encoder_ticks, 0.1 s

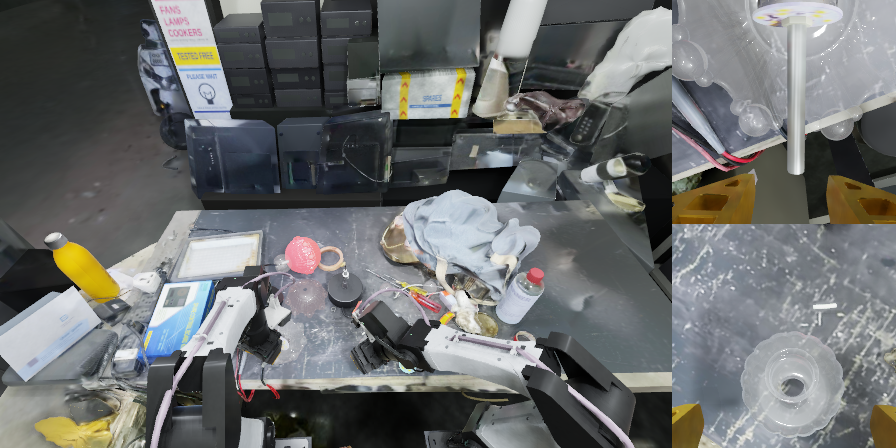R joints 46 78 36 -21 6 11, 218 -28 60, 39 26 -88, 55 -84 0, 73. L joints 1 81 52 -67 -2 29, 201 240 90, -9 4 -100, -48 -88 1, 32. Camera -114 49 842, 70 0 -71, -3 -100 -3
2566,2931,2455,1809,2118,2174,73,2056,2965,2642,1290,2027,2383,32

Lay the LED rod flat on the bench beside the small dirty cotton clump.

2557,2971,2450,1843,2111,2166,73,2056,2966,2611,1318,2029,2365,30
